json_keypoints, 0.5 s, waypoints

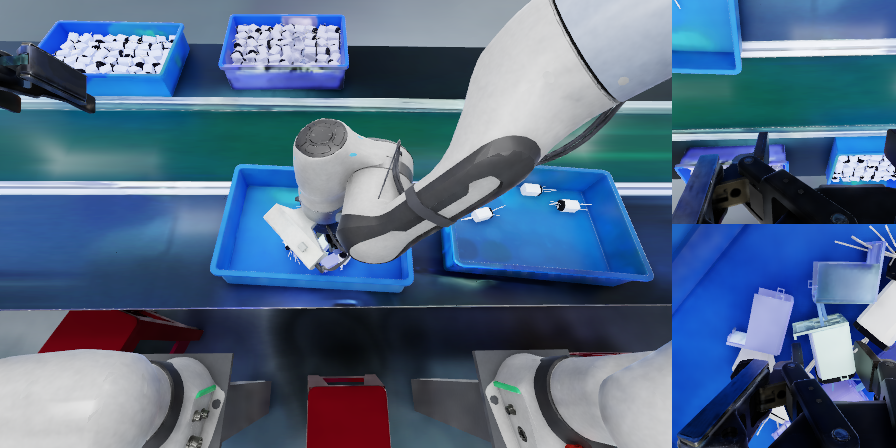R 316 58 25, 1 -1 -100, 74 67 0, 43. L 344 399 387, 44 2 -90, -1 100 2, 88. Camera 35 52 655, 46 -2 -89, -1 -100 2
{"right": {"points": [315.2, 59.1, 145.2, 293.0, 37.0, 25.1, 339.9, 79.5, 25.3]}, "left": {"points": [291.1, 397.1, 494.4, 343.3, 453.3, 387.5, 344.3, 345.5, 385.8]}}

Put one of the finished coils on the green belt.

{"right": {"points": [316.4, 61.5, 141.2, 293.1, 40.0, 21.2, 340.0, 82.5, 21.2]}}
